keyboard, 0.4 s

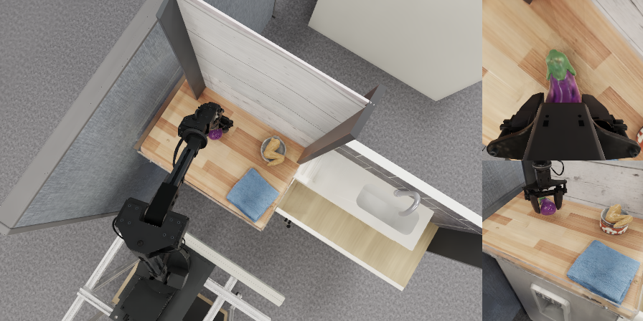R -73 785 160, 0 100 -1, 98 0 18, 40. Camera 828, 0 99 10, 100 0 0

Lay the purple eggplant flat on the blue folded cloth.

> x19
